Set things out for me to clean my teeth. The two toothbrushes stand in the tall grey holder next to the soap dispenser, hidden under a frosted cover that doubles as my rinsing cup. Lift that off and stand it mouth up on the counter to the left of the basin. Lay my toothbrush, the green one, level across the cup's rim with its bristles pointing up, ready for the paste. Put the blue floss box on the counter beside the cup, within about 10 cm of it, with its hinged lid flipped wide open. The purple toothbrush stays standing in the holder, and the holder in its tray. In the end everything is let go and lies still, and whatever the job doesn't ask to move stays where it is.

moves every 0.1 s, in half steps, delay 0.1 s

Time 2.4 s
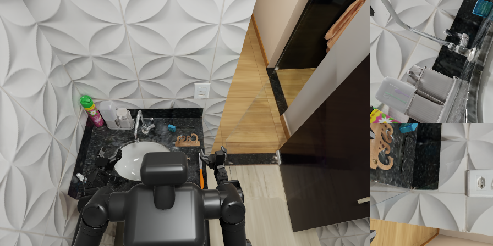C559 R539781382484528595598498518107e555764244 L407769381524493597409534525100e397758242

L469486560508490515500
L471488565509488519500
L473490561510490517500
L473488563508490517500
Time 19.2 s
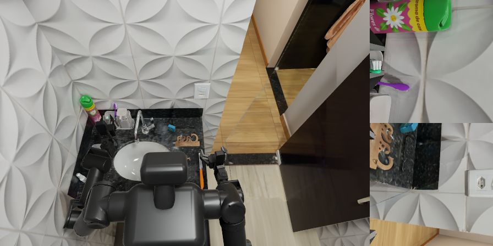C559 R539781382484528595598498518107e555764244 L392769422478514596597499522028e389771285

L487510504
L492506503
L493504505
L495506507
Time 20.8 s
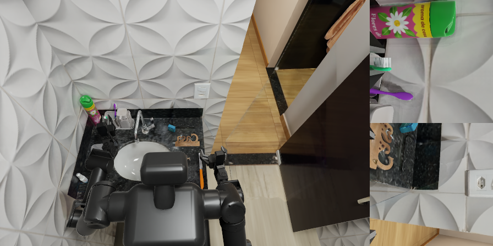C559 R539781382484528595598498518107e555764244 L390773424473509596596500527017e392772286

L498498500500500500488
L496498499500500500492
hold
hold
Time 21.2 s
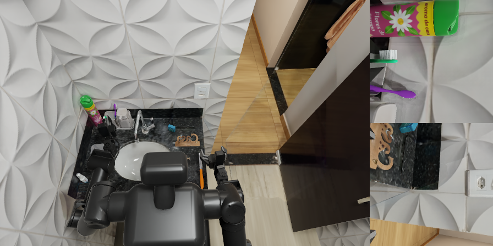C559 R539781382484528595598498518107e555764244 L390773424473509596596500527005e393773286

hold
L498486498
L501472496
L501452494
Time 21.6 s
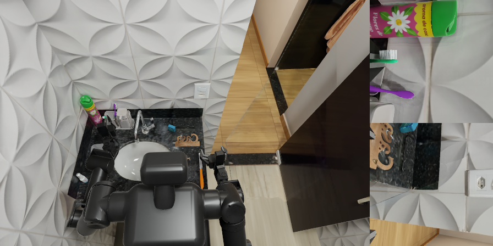C559 R539781382484528595598498518107e555764244 L390769423473510596596500527005e391772286

L501442492
L501428492
L501422494
L501420494
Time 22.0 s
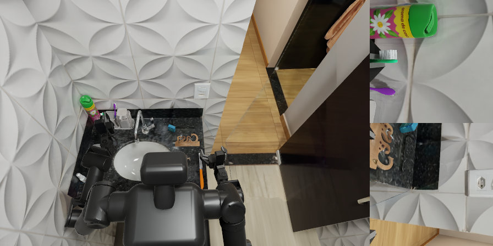C559 R539781382484528595598498518107e555764244 L390758422473510596596500527005e389771287

L501420492
L501420492
L501418494
L499446496
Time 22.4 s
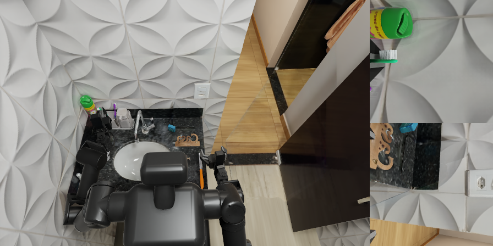C559 R539781382484528595598498518107e555764244 L391742420473510596596500527005e387769291

L496474499
hold
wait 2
L498504471510500503496
L496506441519500507496
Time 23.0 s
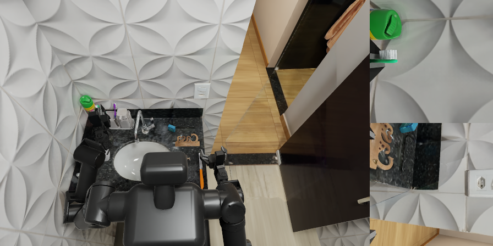C559 R539781382484528595598498518107e555764244 L390738418472504596596500528005e387769289

L498526425517502508496
L500526454507502505496
L500530454505500507496
L499514437514500512496
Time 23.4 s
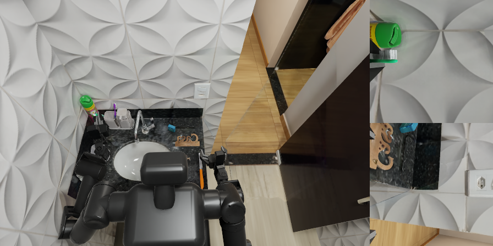C559 R539781382484528595598498518107e555764244 L390740407473491596596503527005e388768272

L500528427514500512496
L498526455505500505496
L500532456501498508496
L500520439510498517496
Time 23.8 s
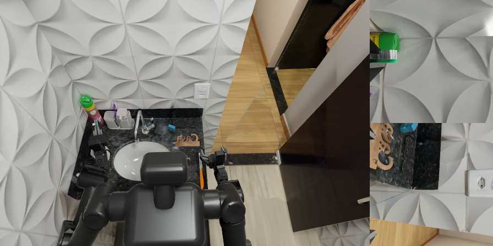C559 R539781382484528595598498518107e555764244 L390742396474480594596509528005e390764258

L500532429508498517496
L500538429501494522496
L502538430498492528496
L501530452498494518496
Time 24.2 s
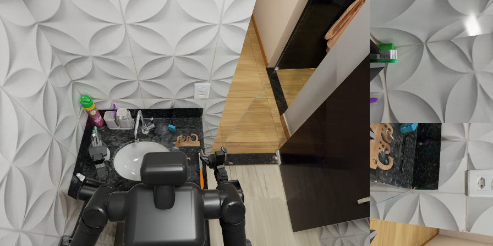C559 R539781382484528595598498518107e555764244 L390747381476471592591525532005e393758246

L500530460493492519496
L504526454492490531496
L506530458487490533496
L505528464486488530496
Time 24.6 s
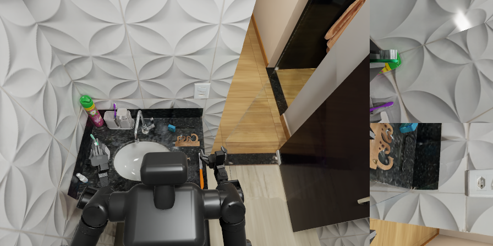C559 R539781382484528595598498518107e555764244 L391751374476471593583544535005e394753240

L506526471484488528496
L508526475482488528496
L509526481482490528496
L510526485482490528496
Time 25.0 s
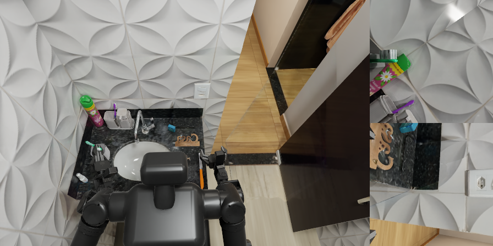C559 R539781382484528595598498518107e555764244 L392756369474476593567565536005e396749235

L512526489482490528496
L513526492482490528496
L513526496480492528496
L514526500480492526496
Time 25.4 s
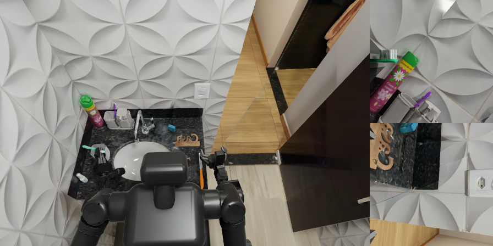C559 R539781382484528595598498518107e555764244 L394762368471484594545585529005e397749234

L515526506480492526496e513518508
L517524510480492526496
L512522514480492526496
L516522518481492524496
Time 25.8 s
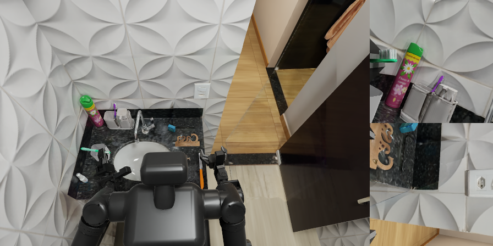C559 R539781382484528595598498518107e555764244 L396767369468491594526595518005e398753236

L515522520481494522496
L517520521483496518496
L514514518486496514496
L510512516488498511496
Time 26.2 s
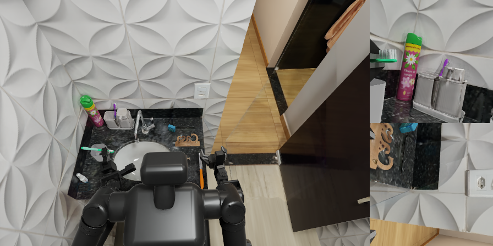C559 R539781382484528595598498518107e555764244 L398771373464499593511599506005e399758242

L508510513493500509496
L508510513493498509496
L508510513491498509496
L509508511493498507496
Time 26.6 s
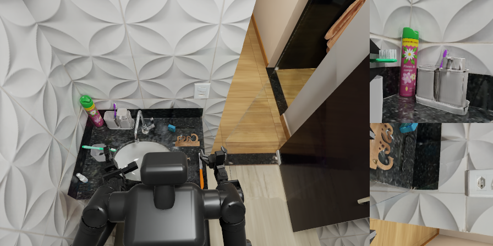C559 R539781382484528595598498518107e555764244 L399773376463502593503600499005e399762246

L505508509493498507496
L503506505
hold
hold
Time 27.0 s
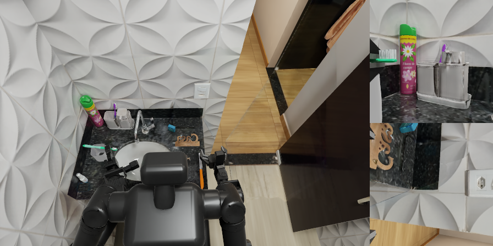C559 R539781382484528595598498518107e555764244 L399774377462504592501600496005e400763247

hold
L505512497
L505522495
L503524494
L503522496
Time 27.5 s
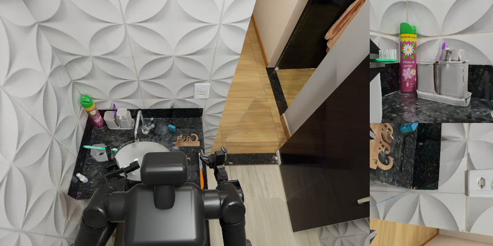C559 R539781382484528595598498518107e555764244 L399777376462503592501600497005e400763247

L502518498
L502514498
L502506498500502498530
L502502500500502498530
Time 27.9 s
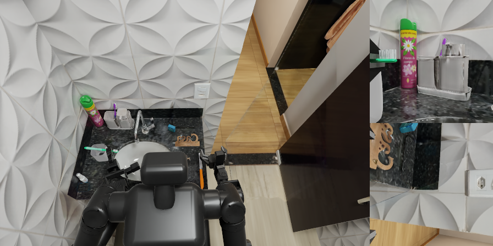C559 R539781382484528595598498518107e555764244 L400779376462504592502600496020e401763247

L500500500500500500522
L500500500500500502506
hold
hold
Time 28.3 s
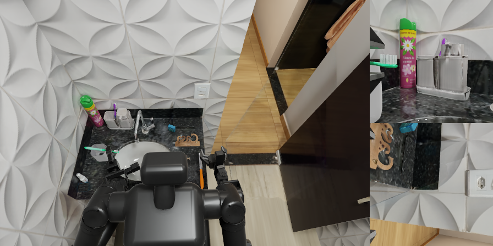C559 R539781382484528595598498518107e555764244 L400779376462504593501600496033e401763246

hold
L506500489
L509500477
L515500464
L518500454
